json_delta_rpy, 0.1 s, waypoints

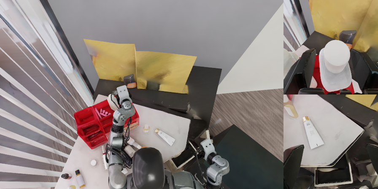R 176 -270 204, 73 35 -59, 43 -90 -1, 82. L 468 121 290, 86 23 -46, 26 -97 1, 49. Camera 2 37 1120, 47 -3 -88, -6 -100 0

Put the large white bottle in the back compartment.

{"right": {"position": {"x": 0.0, "y": 0.0, "z": 0.1}}, "left": {"position": {"x": 0.0, "y": -0.3, "z": 14.2}, "rotation": {"roll": 0.4, "pitch": 0.4, "yaw": 0.2}, "grip": 0.61}}
